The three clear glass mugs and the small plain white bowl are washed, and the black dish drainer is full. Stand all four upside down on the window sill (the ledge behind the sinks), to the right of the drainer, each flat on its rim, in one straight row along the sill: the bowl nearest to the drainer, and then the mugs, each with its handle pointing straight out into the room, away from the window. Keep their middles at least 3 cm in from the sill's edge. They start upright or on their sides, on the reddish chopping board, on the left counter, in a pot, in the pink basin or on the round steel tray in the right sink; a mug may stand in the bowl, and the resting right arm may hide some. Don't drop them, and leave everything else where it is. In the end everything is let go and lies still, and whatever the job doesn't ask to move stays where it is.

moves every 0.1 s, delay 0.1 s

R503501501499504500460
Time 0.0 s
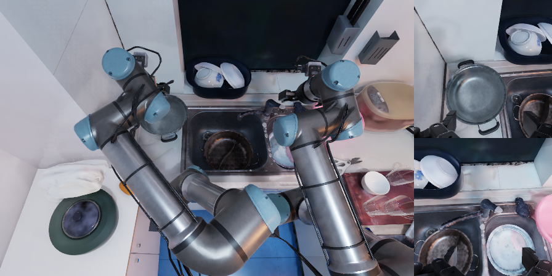C562 R589668378504589546600498494087 L452666384504588547600499493088

R506502501497507500460
R516503509494518500460
R525504516490527500490
R540506528488538500460
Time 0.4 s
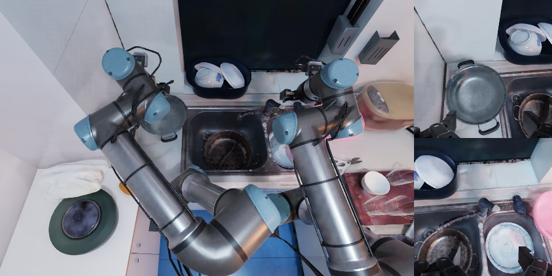C562 R590668378507590544599498488072 L452666384504588547600499493088

R552508537486546499470
R565511540486552498485
R574514540486555498488
R583518532488557497492
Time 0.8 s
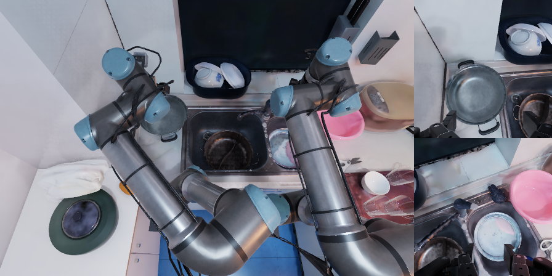C562 R602670386520594529589495455041 L452666384504588547600499493088

R589522524490557497500
R595526510492556497500
R598529499494554497500
R600533483497552497500
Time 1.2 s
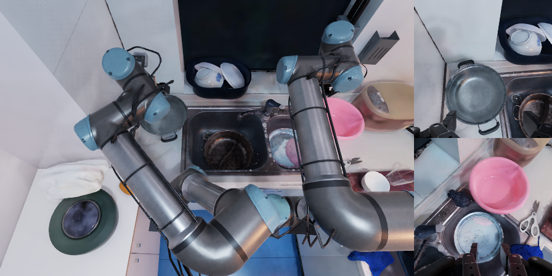C562 R626675391531595505554487417035 L452666384504588547600499493088

R600535471498549497500
R598538457500545497500
R596539448502542498500
R592540438504538498500
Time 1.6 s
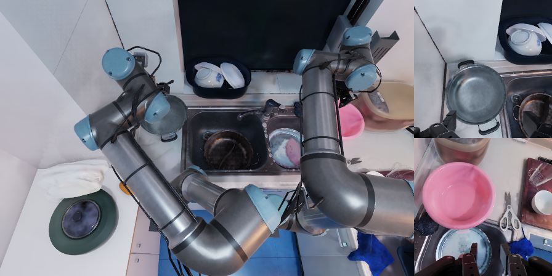C562 R649684383532594491517485403035 L452666384504588547600499493088

R588541431505535499500
R584541425506532500500
R580542420506530501500
R576542416507527502500
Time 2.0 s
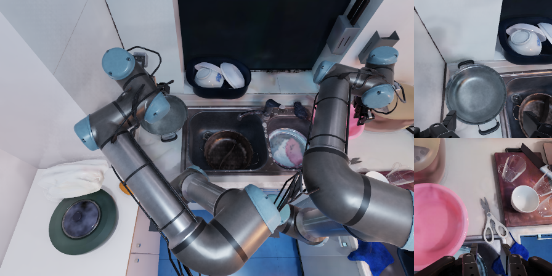C562 R670693366530594486488489401035 L452666384504588547600499493088

R573542413508525502500
R570542410508523503500
R568542408509521504500
R565541406509519505500
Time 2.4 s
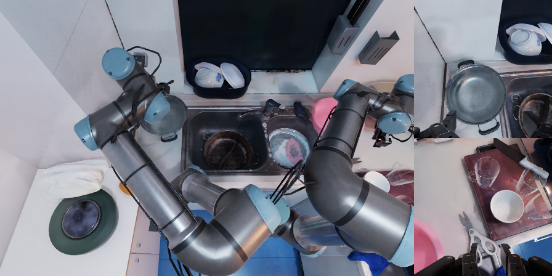C562 R685702347526596486470495405035 L452666384504588547600499493088

R563541405509518505500
R560542403510517506500
R558542402510516506500
R555543401511515507500
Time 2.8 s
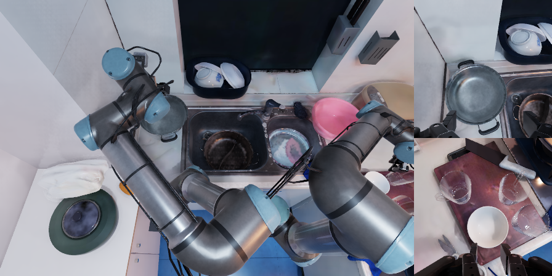C562 R701713321519598491454501411035 L452666384504588547600499493088

R554543400511515508500
R548542407512514510500
R544540414512513511500
R532537436510510509500
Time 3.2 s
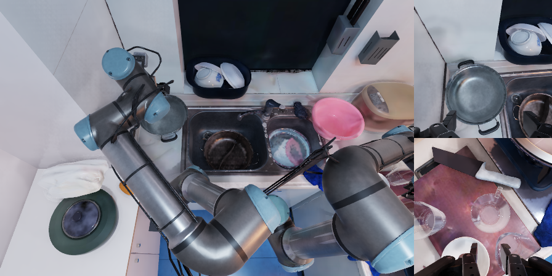C562 R711722301513599498445505417035 L452666384504588547600499493088

R522534457508508507500
R513525475505505505500
R507516487503503503500
R504509494
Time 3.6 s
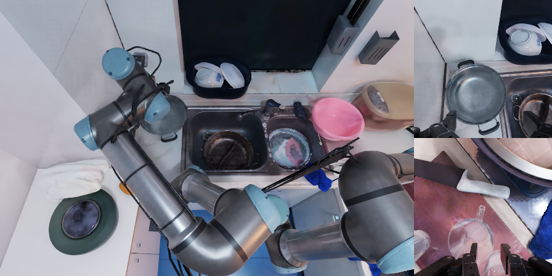C562 R717730288506600504438507422035 L452666384504588547600499493088

R502504497
R501502499
hold
hold
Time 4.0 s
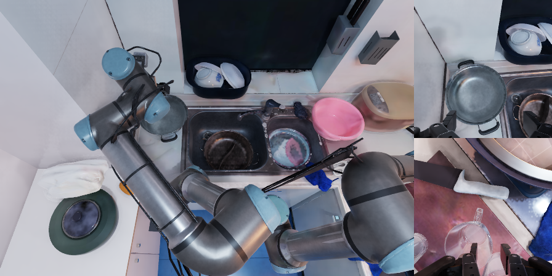C562 R717732287505600505438507422035 L452666384504588547600499493088

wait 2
R499503500
R497506500500501500500
R495515501
R493524501500502500500
R494530502
R496535503
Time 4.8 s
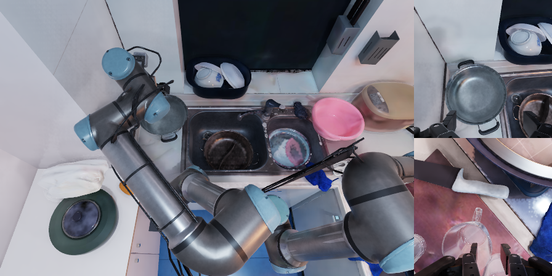C562 R717735287506600505437508423035 L452666384504588547600499493088

R498532502
R499529502
R499522501
R499517501
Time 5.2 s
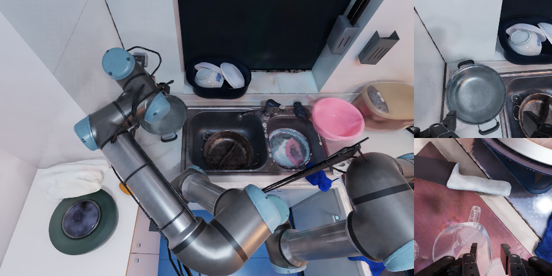C562 R716742287506600505436508423035 L452666384504588547600499493088

R499511501
R499507501
R499504500
R499502500
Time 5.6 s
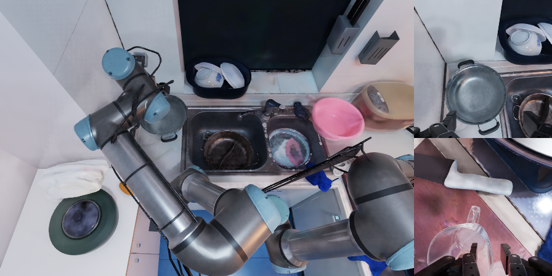C562 R716745288506600505436508423035 L452666384504588547600499493088

hold
hold
hold
R499500500500501500464 L507502500
R499500500500501500464 L514503500
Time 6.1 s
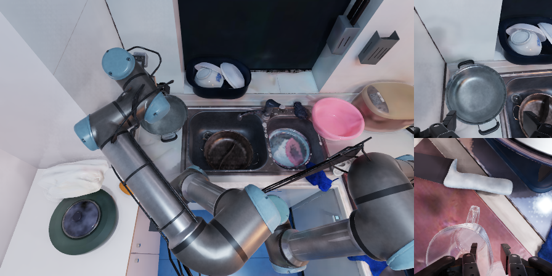C562 R716746288506600505436508423035 L452666384504588547600499493088

R500499500500500500464 L533508500500502499500
L550512501500504498500
R500499500500500500472 L571517501501509495500
R500499500500500500486 L588520502502513493500
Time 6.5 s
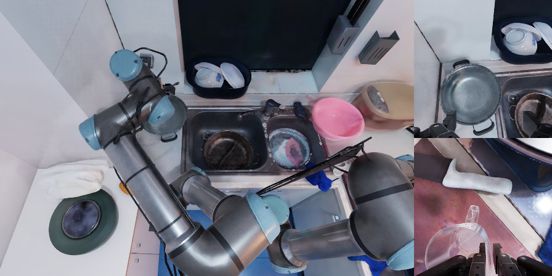C562 R716746288506600505436508424011 L458667384505588547600498491088

R500492500500500500492 L599523502503517492500
R501485500500500500492 L606524502504519491500
R502465500500500500492 L609525500505521491500
R505446500 L611525499506521491500
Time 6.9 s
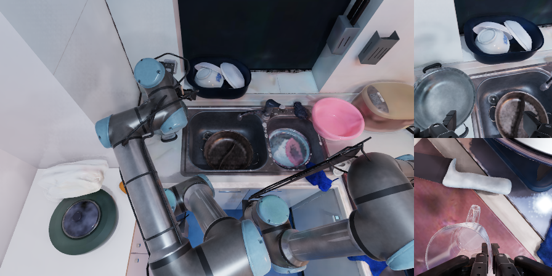C562 R716745288505600505436507424008 L481672384517587547597493479088

R509428508501496501492 L612525497506522491500
R512415515501492503492 L612525496507522492500
R497424533502481508492 L612525495508523492500
R481436549503472513492 L612525494508523493500
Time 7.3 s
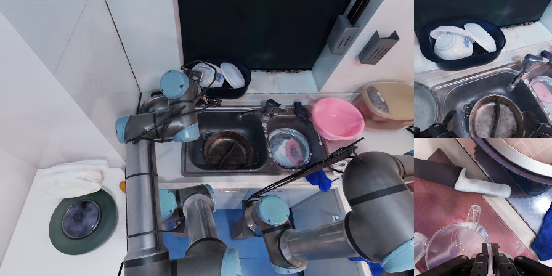C562 R718730289504600506438507422008 L507678383531583547591487461088

R458455560503466516492 L612524492509523493500
R440468567503464517492 L611524491510523494500
R426478568502464517492 L611524490510524494500
R417483567502466517492 L611524489511525494500
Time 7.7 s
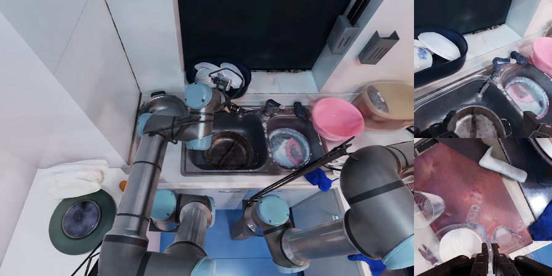C562 R710718303490599507459503409008 L534684381545577545581486443088

R411486564502468516492 L603522488511525495500
R407488561501469516492 L596521488511524496500
R404489559501470515492 L576516490510521497500
R403488557501471515492 L557513492509518498500
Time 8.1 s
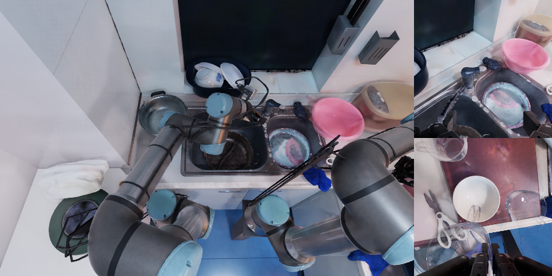C562 R691715319475597504485501401008 L559689378557571541567488427088

R401488556501472514492 L537508494506513498500
R400487555501473514492 L521505496504508499500
R400487553501474514492 L511503498502504499500
R399486552501475514492 L505502499
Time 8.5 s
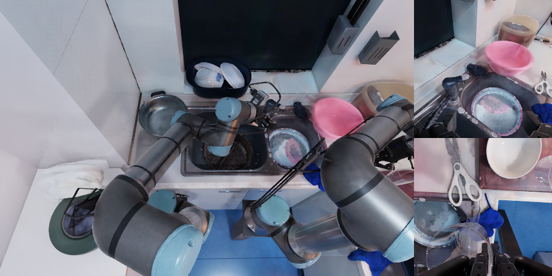C562 R665712336462592497511502401008 L570691376564567538558492419088

R399485551501475514492 L503501499
R399485550501475514492
R398484549501475514492
R398483549501475514492
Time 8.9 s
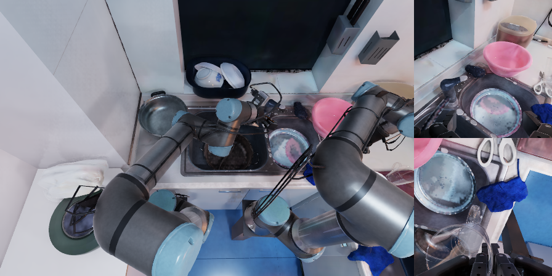C562 R644709348454588491529505404008 L570691376564567538557492418088

R398483548500475514492
R398482547500475514492
R398481546500474514492
R398480546501474515492
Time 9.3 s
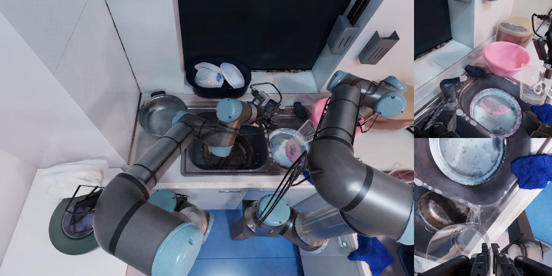C562 R618705363446582479549511414008 L570691376564567538557492418088

R405481543501474515492
R412482539501474515492
R431486530501478513492
R449489522501481511492
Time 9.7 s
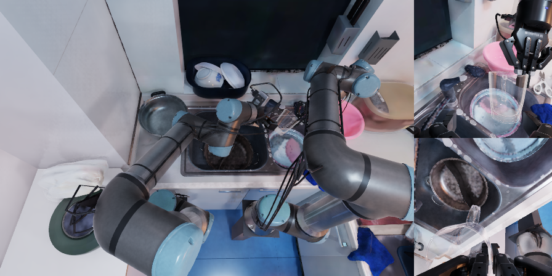C562 R596701374442575468565519426008 L570692376564567538557492418088

R467492514501487508492
R481495508500492505492
R490497505500496503492
R495498503
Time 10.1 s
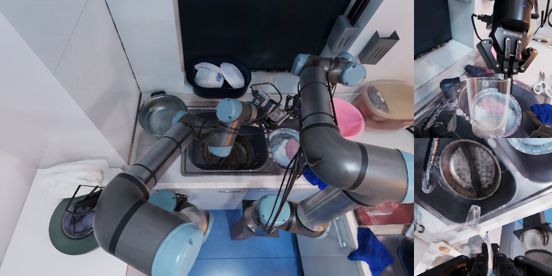C562 R588699377442572462571523434008 L570692376564567538557492418088

R498498502
R499498501
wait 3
L501502502
L503504504499501500500
L508510508
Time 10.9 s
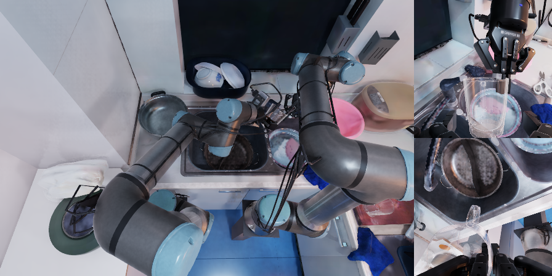C562 R588699377441571462571523434008 L570692376564567538557492418088

L513515512498502499500
L518519515
L522523516
L523523515
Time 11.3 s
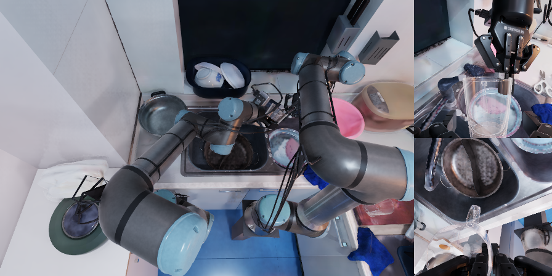C562 R588699377441571462571524434008 L573695378565567536556490418088

L523523514
L520520512
L518517511
L514512508
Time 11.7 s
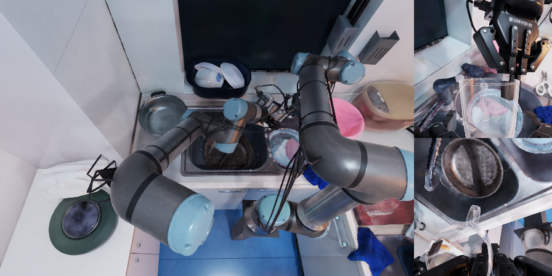C562 R588699377441571462571524434008 L578701381565567535556490418088

L510508506
L507505504
L504502502
L503501501
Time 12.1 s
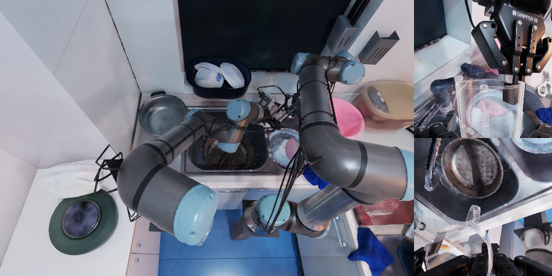C562 R588699377441571462571524434008 L581703383565567535556490417088

hold
hold
hold
hold
L500499501500500499460
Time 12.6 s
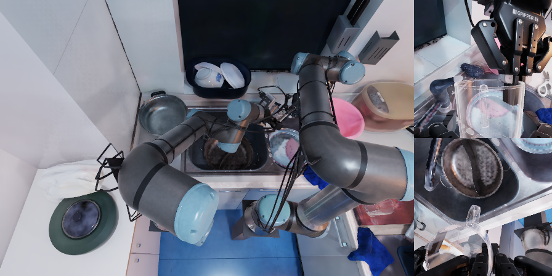C562 R588699377441571462571524434008 L581704383565567535556490417088

L500499501500500500460
L500499501500500500460
hold
L500499500500500500460
